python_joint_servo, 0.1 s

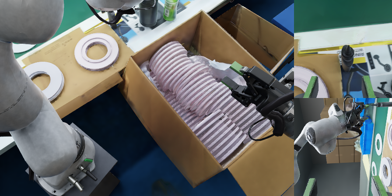R joints 1 -1 8 -145 102 98 -53, 436 18 318, 9 100 0, 0 0 -100, 72. L joints -14 4 33 -137 71 149 -111, 516 555 186, 22 62 -75, 95 -32 1, 59. Camera 35 -7 863, 33 26 -91, 62 -78 0
right.servo_j([0.022, -0.013, 0.147, -2.537, 1.786, 1.718, -0.930])
right.gripper.move(0.072)
left.servo_j([-0.245, 0.063, 0.584, -2.393, 1.239, 2.597, -1.937])
left.gripper.move(0.059)

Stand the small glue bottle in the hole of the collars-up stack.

left.servo_j([-0.262, 0.161, 0.565, -2.355, 1.173, 2.579, -1.975])
left.gripper.move(0.060)
